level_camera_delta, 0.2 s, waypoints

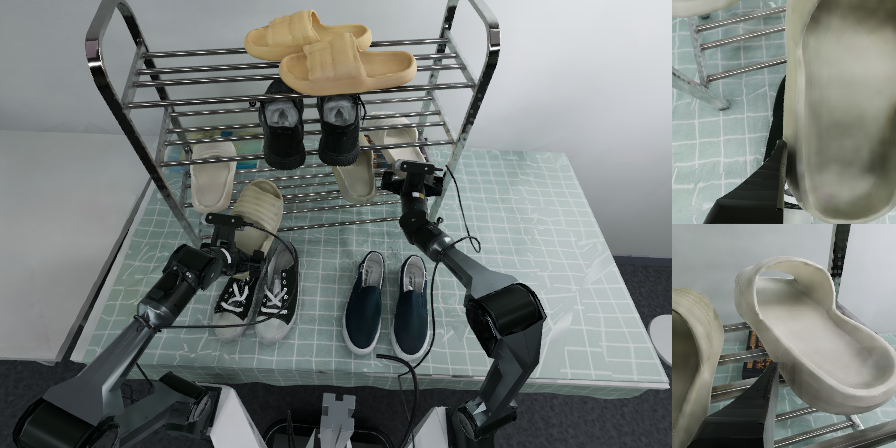R 207 669 636, 12 25 96, 99 1 -12, 95. L -195 707 398, 9 84 54, 99 0 -16, 85. Camera 907, 2 82 57, 100 -3 0

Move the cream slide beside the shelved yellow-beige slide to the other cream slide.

R499506507499498500501 L503503497496499500495
